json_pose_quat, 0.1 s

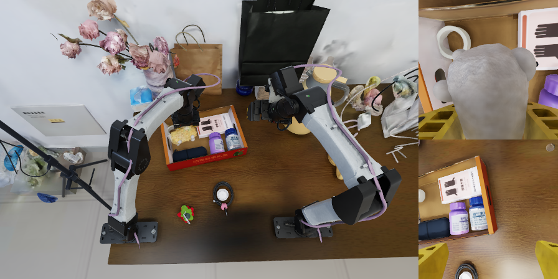R 326 -176 257, 45 22 -86, 3 -97 -23, 79. L 382 103 125, 12 7 -99, 15 -99 -5, 41. Camera -133 6 919, 49 1 -87, -3 -100 -2
{"right": {"position": [0.326, -0.176, 0.257], "rotation": [0.118, -0.966, 0.010, -0.232], "gripper": 0.079}, "left": {"position": [0.382, 0.103, 0.125], "rotation": [0.029, -0.995, -0.075, -0.065], "gripper": 0.041}}

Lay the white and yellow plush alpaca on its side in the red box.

{"right": {"position": [0.338, -0.180, 0.251], "rotation": [0.115, -0.961, 0.034, -0.249], "gripper": 0.080}, "left": {"position": [0.390, 0.098, 0.121], "rotation": [0.010, -0.996, -0.058, -0.065], "gripper": 0.038}}
